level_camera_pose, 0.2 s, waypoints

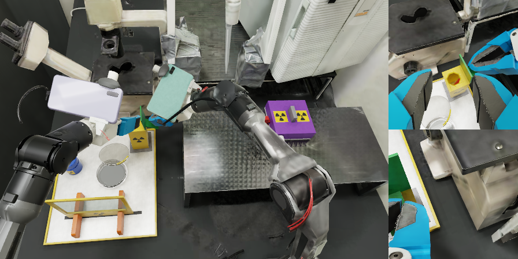R -89 721 463, -64 72 26, 37 0 93, 0. L -157 634 415, 20 67 72, 96 1 -27, 55. Camera 856, 5 86 51, 100 -6 0
R478680366436572526537500593000 L461658354520567572596501473055

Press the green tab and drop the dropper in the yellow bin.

R478674366437573526538499593000 L457662350519572566596499473082
